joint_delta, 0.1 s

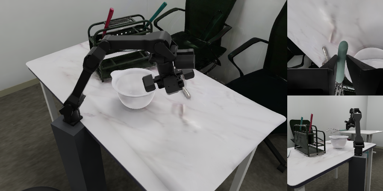R joints -70 118 125 -88 -24 69, 368 207 203, -1 42 -91, -73 -62 -28, 13. Camera 714 -542 821, -41 66 -63, 85 53 0

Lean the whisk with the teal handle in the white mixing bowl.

R484458468500503444487
